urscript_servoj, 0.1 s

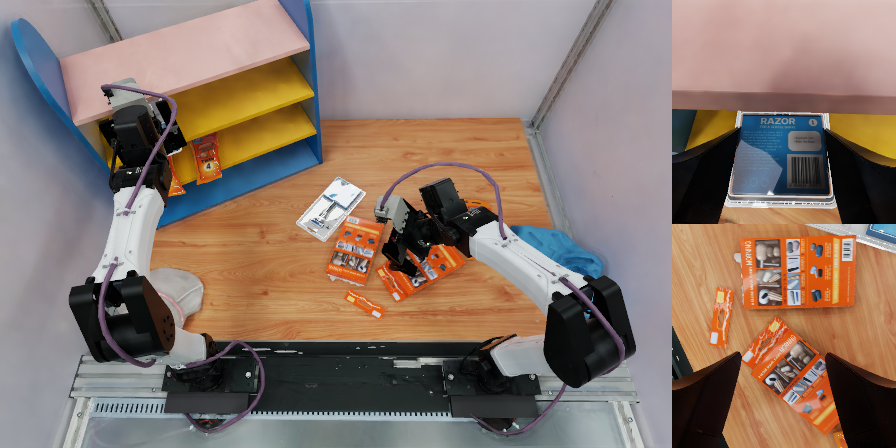R joints 26 78 53 -31 -28 -35, 257 -110 125, 22 64 -74, 94 -33 -1, 90. L joints 10 82 73 -7 -17 -6, 442 433 310, 85 45 -28, 47 -88 0, 81. Camera -159 2 961, 50 3 -86, 1 -100 -3
servoj([0.4512, 1.3662, 0.9172, -0.5404, -0.4896, -0.6187]) # right
rq_move(1) # right
servoj([0.1810, 1.4397, 1.2741, -0.1226, -0.2912, -0.0967]) # left
rq_move(26) # left

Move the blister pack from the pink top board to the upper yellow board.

servoj([0.1921, 1.4467, 1.2380, -0.0585, -0.2595, -0.0733]) # left
rq_move(142) # left
